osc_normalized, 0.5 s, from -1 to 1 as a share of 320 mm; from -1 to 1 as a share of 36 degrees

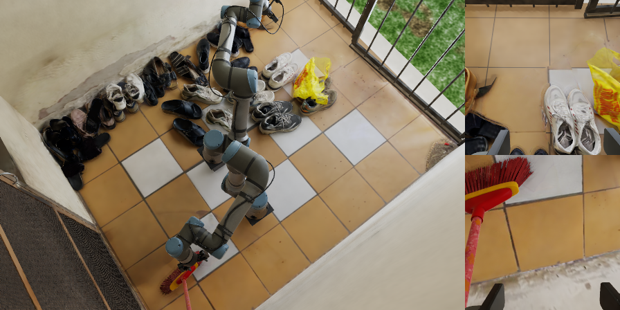R -448 -326 469, 15 -27 -95, 98 -11 18, 88. L 711 618 539, 49 0 -87, 3 -100 2, 88. Camera -422 -577 2482, 20 29 -93, 82 -58 0

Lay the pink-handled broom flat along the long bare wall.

[-0.310, 0.068, -0.102, -0.214, 0.097, 0.248, -1.00, 0.000, 0.000, 0.000, 0.000, 0.000, 0.000, -1.00]
